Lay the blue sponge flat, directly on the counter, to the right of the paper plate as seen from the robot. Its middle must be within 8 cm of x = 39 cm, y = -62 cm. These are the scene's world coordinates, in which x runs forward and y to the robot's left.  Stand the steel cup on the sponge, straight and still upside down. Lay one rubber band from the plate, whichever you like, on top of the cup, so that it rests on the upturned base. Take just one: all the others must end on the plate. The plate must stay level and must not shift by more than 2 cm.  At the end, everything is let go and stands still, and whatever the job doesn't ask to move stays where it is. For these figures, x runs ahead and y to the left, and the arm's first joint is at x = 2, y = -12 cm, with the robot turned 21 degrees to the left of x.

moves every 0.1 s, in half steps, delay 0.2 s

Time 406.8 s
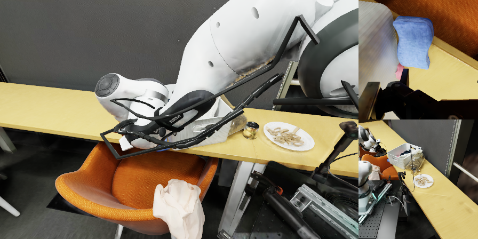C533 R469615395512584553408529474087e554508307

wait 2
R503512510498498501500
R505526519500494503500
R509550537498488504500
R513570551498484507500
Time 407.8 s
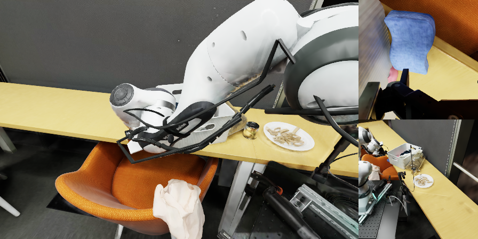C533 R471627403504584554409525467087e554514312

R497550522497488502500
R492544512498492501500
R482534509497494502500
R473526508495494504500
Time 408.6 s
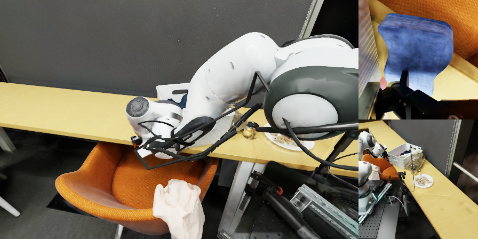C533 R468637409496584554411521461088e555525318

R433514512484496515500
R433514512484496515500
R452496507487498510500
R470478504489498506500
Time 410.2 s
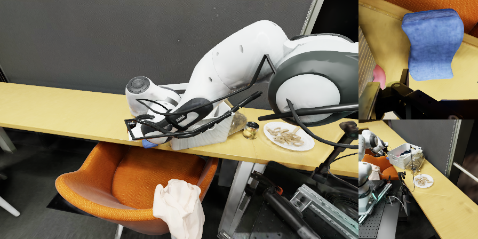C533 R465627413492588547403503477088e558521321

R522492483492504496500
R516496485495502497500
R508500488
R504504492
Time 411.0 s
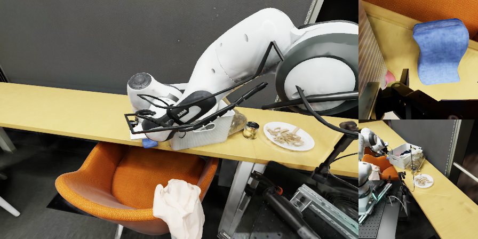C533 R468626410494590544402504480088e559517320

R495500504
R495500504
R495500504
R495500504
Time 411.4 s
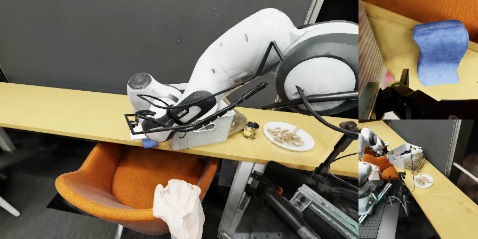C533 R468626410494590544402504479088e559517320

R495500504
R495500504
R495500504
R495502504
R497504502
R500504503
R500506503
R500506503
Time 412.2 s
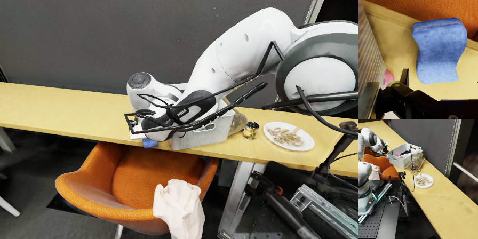C533 R468626410494590544402504479088e558517320

R500504503
hold
hold
hold
hold
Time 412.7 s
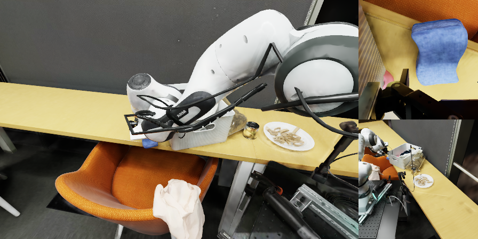C533 R468626410494590544402504479088e559518321

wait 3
R501514502493498501500
R501528504485494504500
R502540509485494504500
R504546512488496502500
R500548510493498501500
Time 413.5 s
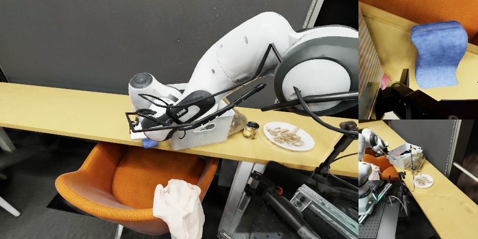C533 R468629410492592539403501477088e559520323

R495548504
R492532499
R492518499
R493504501
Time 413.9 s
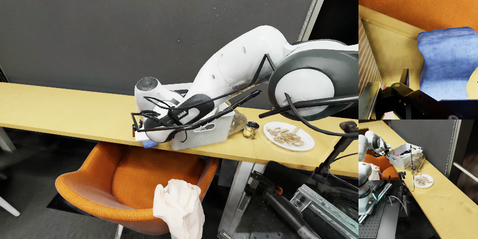C533 R469636412491593536403500476088e560524325

R496498501
hold
hold
hold
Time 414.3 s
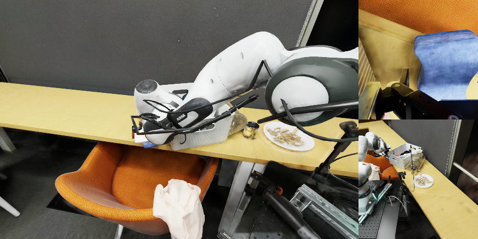C533 R468636412491593536403500476088e560526325

hold
hold
hold
hold
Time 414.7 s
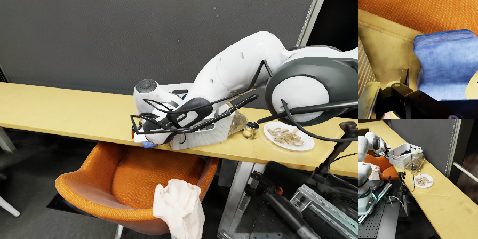C533 R468636412491593536403500476088e560527325

R500500500500500500460
R500500500500500500460
R500500500500500500460
R500500500500500500460
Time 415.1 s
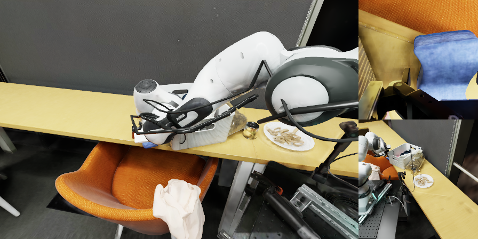C533 R468636412491593536403500476074e560527325

R500500500500500500460
R500500500500500500460
R500500500500500500460
R500500500500500500460
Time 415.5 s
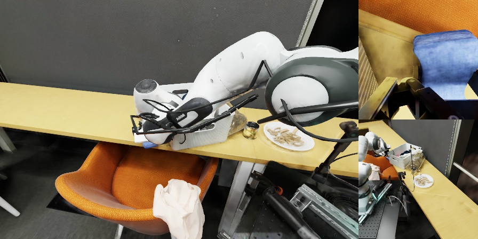C533 R468636412491593536403500476063e560527325

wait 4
R497482500
R494466499
R492428499
R491396495
R500360472499506498490
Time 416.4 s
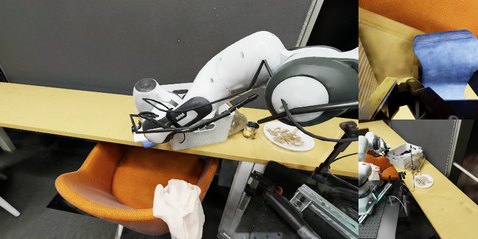C533 R467634412491593536403500476063e560525325

R512338447499510498490
R533336413496516495490
R552342385495522497490
R584354375493528495490
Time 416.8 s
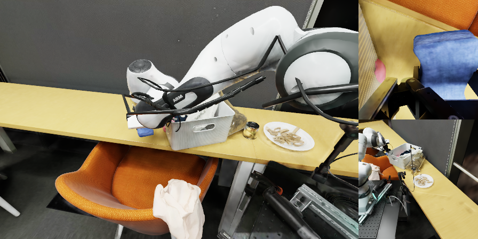C533 R463614410490592537403499478063e562513322

R614366377492532496490
R658390403495542497490
R692410430496550498490
R715442459499554498490
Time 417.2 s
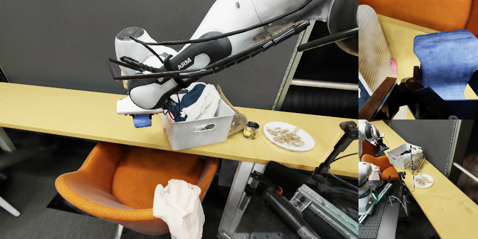C533 R470593395496594535401499490063e568493313

R725464478499556498490
R723482489500554500490
R716490495501552502490
R708492498501548504490
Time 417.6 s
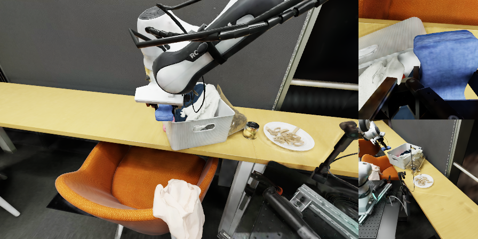C533 R497586394507594534401502516063e579477307

R703492502502548506490
R697492504505546506490
R693492505505546506490
R690492505505544506490
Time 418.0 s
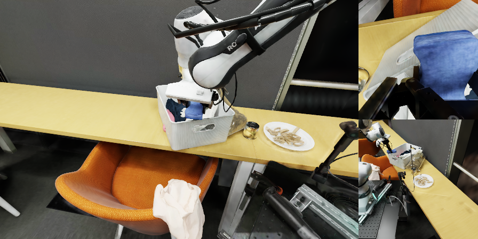C533 R527586398516594529408504539063e589469304

R687492507507544505490
R685494509508544507490
R684494510509544505490
R682500511509544505490
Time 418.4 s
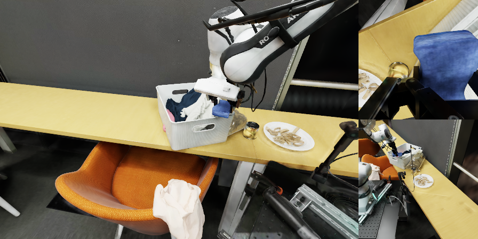C533 R554586402523594524419504559063e598465302

R680504511508544504490
R678510512508544504490
R676514513508542504490
R673520516510536503490
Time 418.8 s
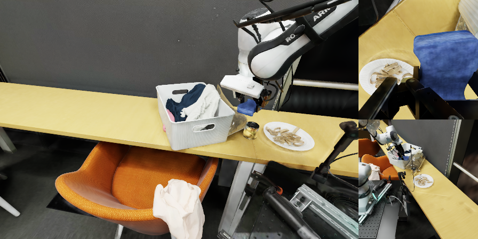C533 R582587406528594519435504576063e605463302

R672524517510528503490
R669532519510524503490
R668538522508520501490
R666548526506518501490
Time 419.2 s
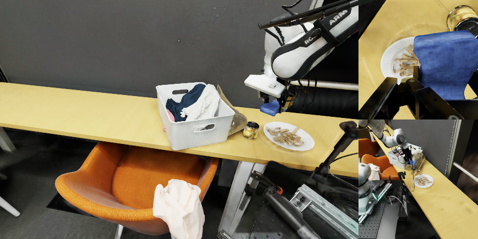C533 R608589410531594515449503586063e610463305

R666554529506518501490
R663558532506518501490
R661558536506518501490
R660558541504518499490
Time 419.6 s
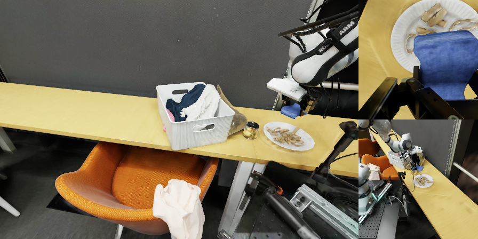C533 R635596413532594513459502591063e613466311

R663558544504520499490
R664560546504520499490
R664562546506520498490
R646568543506516498490
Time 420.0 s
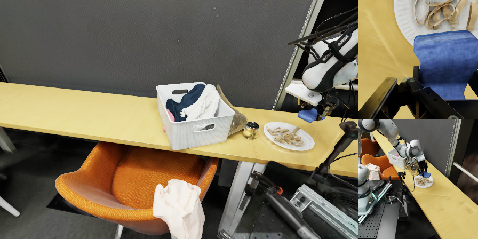C533 R660603418533594509469502595063e616472322

R629574541504514499490
R606584534504508499490
R589592529504504499490
R571598522
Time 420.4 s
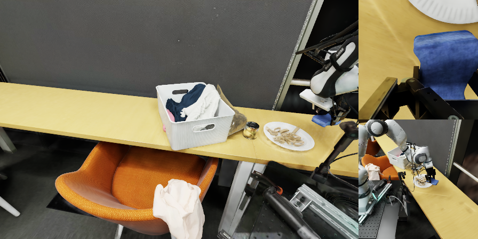C533 R681613422535594506477502597063e621481333

R561602518
R545588515
R532574515506500501490
R521558514506500501490
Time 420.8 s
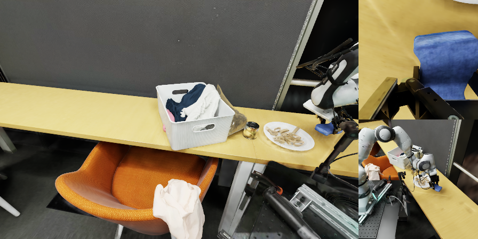C533 R690627423535593505478503597063e625491341

R511548514506500501490
R507528512507500499490
R505514509507500499490
R505506506508500501490
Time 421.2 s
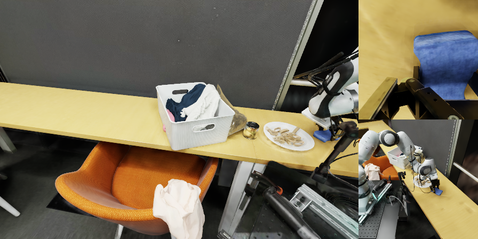C533 R692635424535593505477503597063e627498345

R504506505506500501490
R505506503506500501490
R505506503506500501490
R504506502
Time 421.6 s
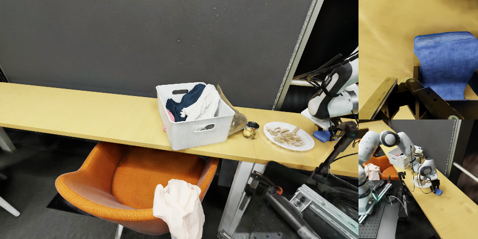C533 R692635424535593506477503597063e627499346

R503506500
R502504496
R501504494
R501504494
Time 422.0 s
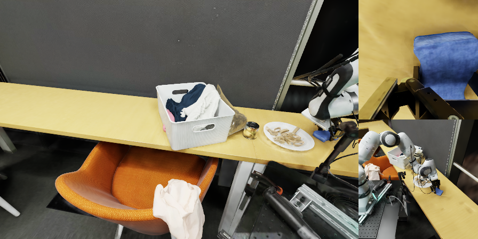C533 R693636425535593508477501597063e628499346

R501504494
R499504493
R499504493500502500525
R499504493500502500525
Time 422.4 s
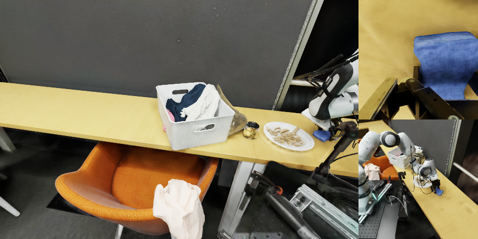C533 R693636425535593508477500597063e628499346

R499504493500502500525
R498500494500502500518
R496496498500502500509
R496492501
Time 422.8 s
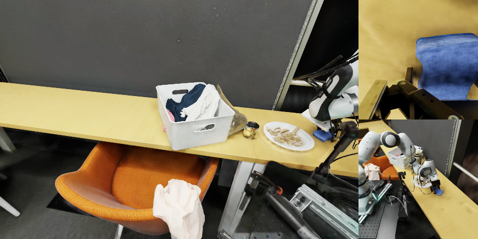C533 R693637425535593508477501597087e628499346

R497490502
R497490502
R497490502
R497490502
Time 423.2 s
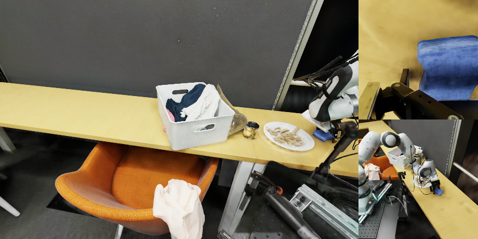C533 R693637424535593508478500597087e628500346

R497492500
R499494498
R498478494
R497462492
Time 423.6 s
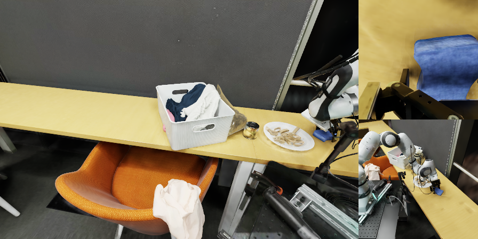C533 R692636425535593508478500597087e628499346

R488428489
R482398481
R439390474494482502500
R400390470491464505500
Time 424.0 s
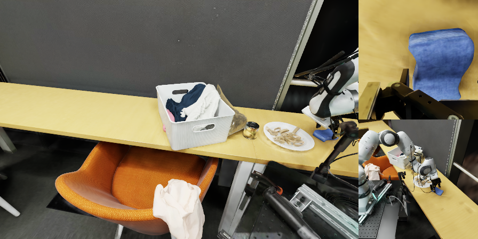C533 R692629427535593510478498598087e626494343

R359416464488446504500
R337440458487436506500
R326458457487430506500
R325466460487428506500
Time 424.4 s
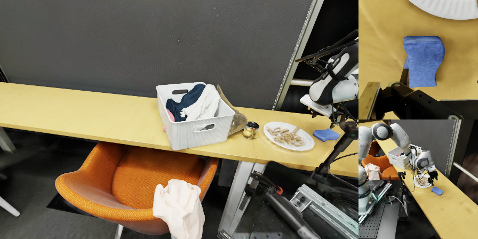C533 R674615427531594515459499591087e622482334

R330466466490428503500
R335464472492426503500
R336464477492426503500
R337464478494426505500
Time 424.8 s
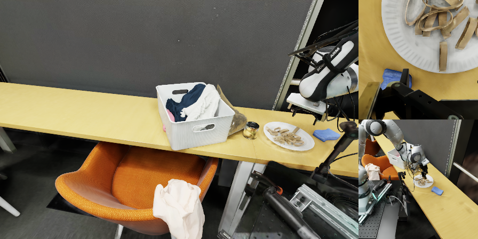C533 R645611423521596518431502572087e618474325

R341464480494426502500
R343466479492428503500
R355478482492434503500
R370490483492438503500
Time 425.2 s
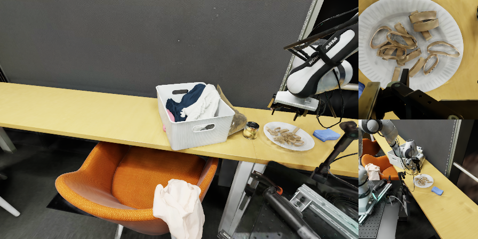C533 R618606421511597522410500543087e616470319

R392510489493458501500
R409526495494476499500
R434534501496488498500
R449542510496494498500
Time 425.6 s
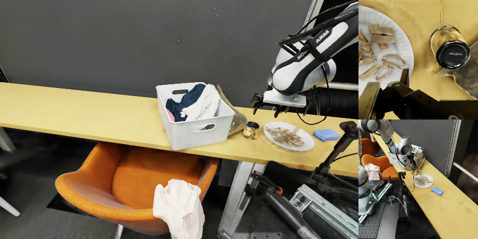C533 R597605419503597522402499520087e614469317

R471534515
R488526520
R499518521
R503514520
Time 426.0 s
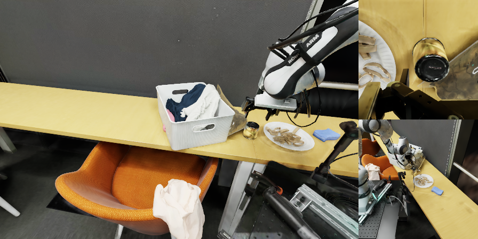C533 R590608417503598520402499517087e611470319

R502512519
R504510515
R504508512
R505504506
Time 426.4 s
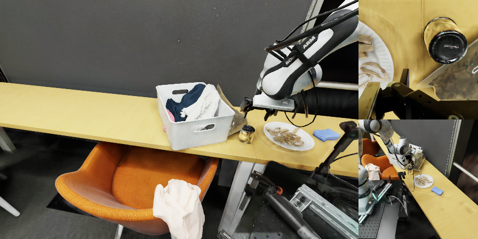C533 R590609419503598521402499518087e611471320

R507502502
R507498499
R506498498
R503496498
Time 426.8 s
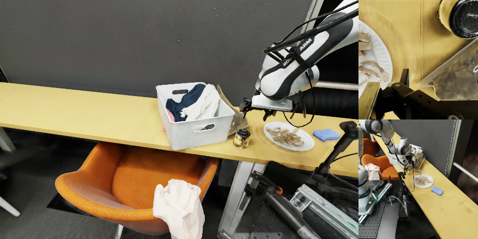C533 R590610420503598520402499518087e610472322

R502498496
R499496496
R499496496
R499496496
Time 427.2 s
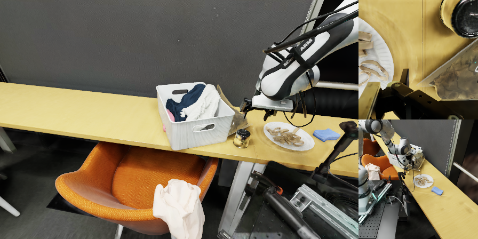C533 R590610420503598520402500518087e611472322

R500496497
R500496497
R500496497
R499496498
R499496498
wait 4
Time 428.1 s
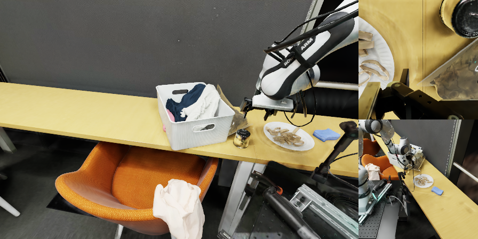C533 R591610420504598520402500518087e611472322

R499502496
R495502491502492499500
R490504485503484500500
R482506474504470502500
R475506469507458502500
R469508458511442504500
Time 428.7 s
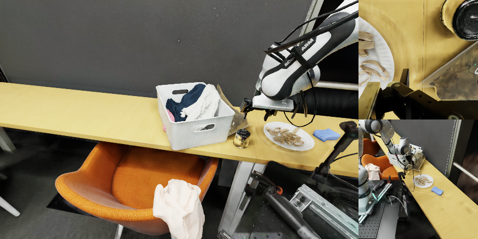C533 R590610419503598520401501513087e611472321

R469508451514432504500
R468508446514426504500
R469506445514426504500
R474504454514434504500
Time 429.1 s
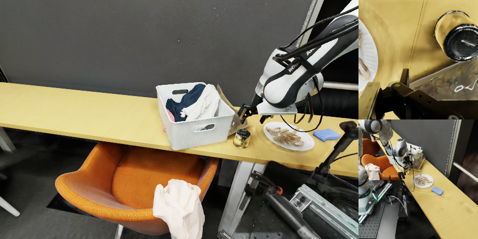C533 R584613412496597523401500483087e613471320

R480504465514442504500
R485514481511458504500
R487522493510472503500
R487536506508484504500
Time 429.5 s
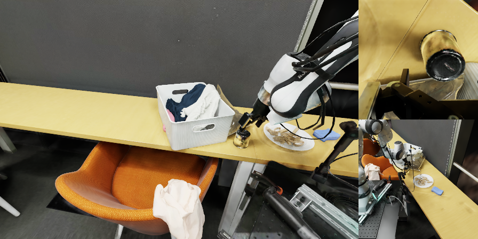C533 R580614405487596524411500455087e617470320

R484548515507490505500
R485558522507492505500
R487562528505494503500
R486560534507496502500
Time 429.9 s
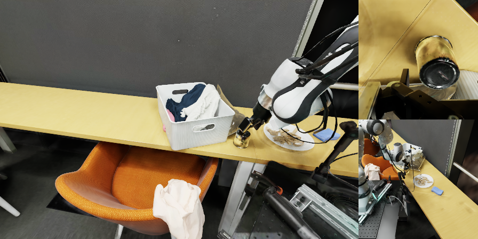C533 R579618404486596524413500450087e617472323

R486558537507496502500
R488544533507496502500
R490530529505498503500
R493518526505498503500
